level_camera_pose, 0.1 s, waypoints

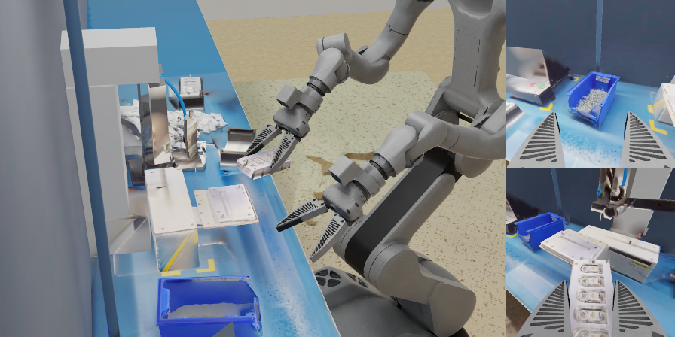R 20 969 1634, -60 60 -54, -68 -3 73, 82. L 97 957 1268, -75 45 -48, -53 1 85, 119. Base. Camera 1143, 0 52 86, 100 0 0
R505742658440560446432497573082 L524739567425545452447501585119 B500500500

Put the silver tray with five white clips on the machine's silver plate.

R506741646435559452440499580062 B499500500
